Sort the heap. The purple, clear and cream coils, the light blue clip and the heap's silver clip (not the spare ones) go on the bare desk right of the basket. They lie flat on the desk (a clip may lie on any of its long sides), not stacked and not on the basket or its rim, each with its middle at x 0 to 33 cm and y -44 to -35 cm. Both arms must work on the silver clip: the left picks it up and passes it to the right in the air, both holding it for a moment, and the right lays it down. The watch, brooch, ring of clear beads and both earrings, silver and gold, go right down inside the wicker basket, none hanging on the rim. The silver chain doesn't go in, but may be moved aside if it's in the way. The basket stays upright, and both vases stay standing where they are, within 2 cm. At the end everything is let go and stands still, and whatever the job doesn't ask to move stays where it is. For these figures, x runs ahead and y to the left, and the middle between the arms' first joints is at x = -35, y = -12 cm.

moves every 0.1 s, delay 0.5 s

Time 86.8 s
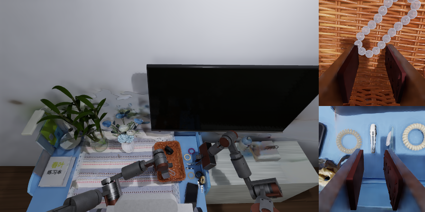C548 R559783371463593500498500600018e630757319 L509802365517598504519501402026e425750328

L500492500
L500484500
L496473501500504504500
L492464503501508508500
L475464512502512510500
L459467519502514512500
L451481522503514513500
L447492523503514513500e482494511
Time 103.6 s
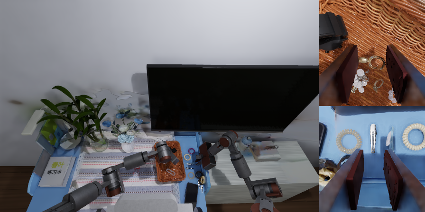C548 R559783371463593500498500600018e630757319 L520793386525595520560501420027e427737338

L500507500
L500505500
L500504499
L501502500
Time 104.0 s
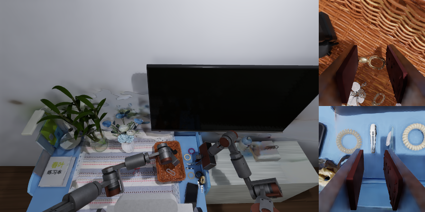C548 R559783371463593500498500600018e630757319 L521798386526594520559500420027e427737338

hold
hold
hold
hold
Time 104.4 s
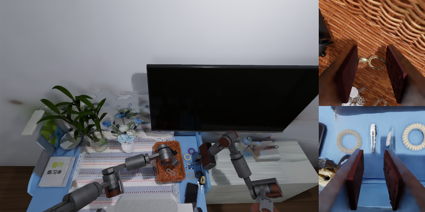C548 R559783371463593500498500600018e630757319 L521800386526594520559500420027e427738338

L500500500500500500514
L500500500500500500509
hold
hold
hold
